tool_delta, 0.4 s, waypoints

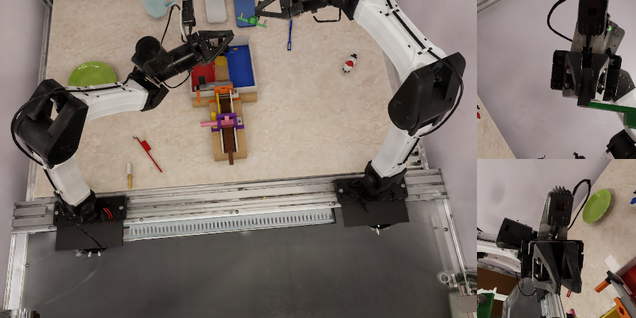R 48 598 523, -97 24 -10, 14 80 58, 12. L -29 647 490, 91 -17 39, 2 -90 -44, 21. Camera 912, 0 96 28, 100 0 0

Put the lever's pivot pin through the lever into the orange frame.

R502502499498501500488 L513468482533496499519
